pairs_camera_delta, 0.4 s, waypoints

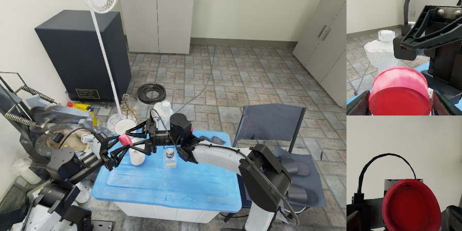R -151 86 636, -100 3 -3, 0 71 70, 77. L -184 98 629, 69 -48 54, 72 49 -48, 55. Camera 791, 2 -69 -72

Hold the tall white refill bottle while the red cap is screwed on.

R: position x=+64 y=-4 z=+9 rotation rx=+0.6 ry=-0.1 rz=+0.2 grip=+1 | L: position x=+6 y=-12 z=+0 rotation rx=-0.3 ry=-0.4 rz=-2.1 grip=-41
